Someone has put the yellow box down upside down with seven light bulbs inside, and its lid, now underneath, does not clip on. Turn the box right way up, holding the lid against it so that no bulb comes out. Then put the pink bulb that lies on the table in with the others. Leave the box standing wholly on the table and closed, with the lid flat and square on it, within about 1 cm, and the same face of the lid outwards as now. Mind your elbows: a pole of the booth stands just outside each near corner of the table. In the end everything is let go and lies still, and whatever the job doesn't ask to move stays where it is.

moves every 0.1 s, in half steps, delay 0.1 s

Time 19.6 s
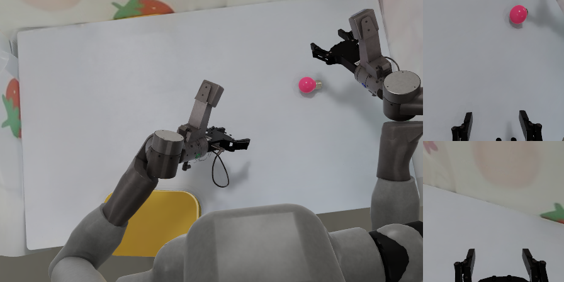C579 R569739362463559572589500546070e595728239 L513756304560575528579451463071e424727225

L455488469453452470500e475494452
L431466478489478475500
L422448480504486472500
L412446472502484470500
L407446465500482469500e430436392
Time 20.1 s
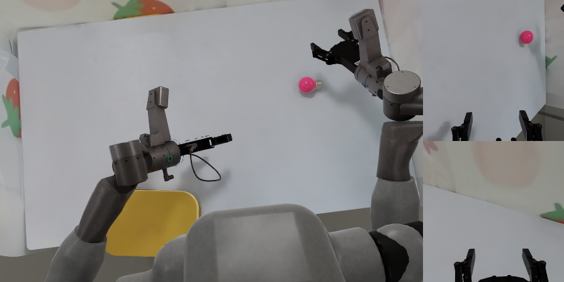C579 R569739362463559572589500546070e595728239 L500747299571563531565424503071e419724210

L417458465499484473500e443432399
L427472467500486480500
L437474467498486479500
L436480465498484479500
L434484460498484479500e496438416
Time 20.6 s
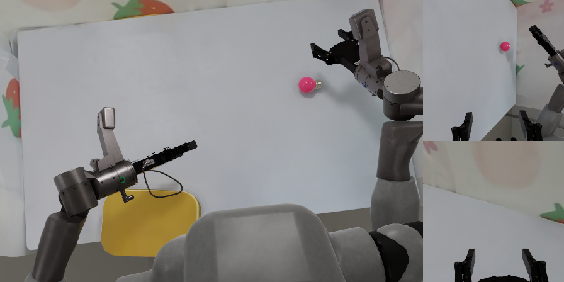C579 R569739362463559572589500546070e595728239 L481734291580542543542410509071e411709186

L436490461496484481500e499436422
L438502455493484484500
L438506453493482484500
L436508451493478482500e537448428
L457508469496486489500e502446458
